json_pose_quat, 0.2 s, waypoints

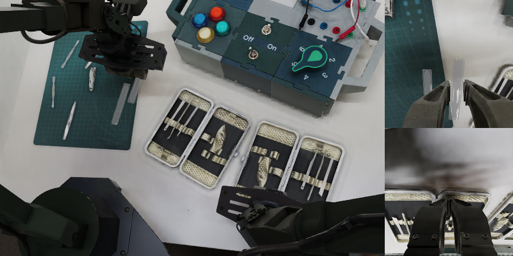R 74 -1 16, 29 1 -96, 22 97 8, 0. L 302 245 61, 0 0 -100, -18 -98 0, 14. Camera -4 -1 712, 28 19 -94, 5 -98 -18
{"right": {"position": [0.074, -0.001, 0.016], "rotation": [0.147, 0.113, 0.982, 0.023], "gripper": 0.000}, "left": {"position": [0.302, 0.245, 0.061], "rotation": [0.001, -0.996, 0.089, 0.000], "gripper": 0.014}}

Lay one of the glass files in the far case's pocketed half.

{"right": {"position": [0.075, -0.005, 0.013], "rotation": [0.146, 0.115, 0.983, 0.017]}, "left": {"position": [0.262, 0.183, 0.056], "rotation": [0.002, -0.997, 0.083, 0.007], "gripper": 0.009}}
